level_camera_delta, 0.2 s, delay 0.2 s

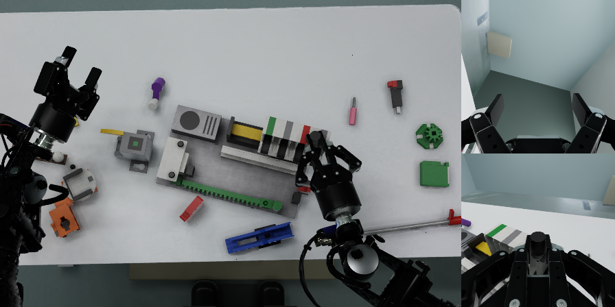R 170 1094 259, -25 26 93, 97 0 26, 22. L -274 1002 397, 40 -4 91, -29 -95 9, 88. Camera 1243, 0 98 21, 100 0 0

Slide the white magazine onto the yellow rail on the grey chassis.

R483500504500500500478
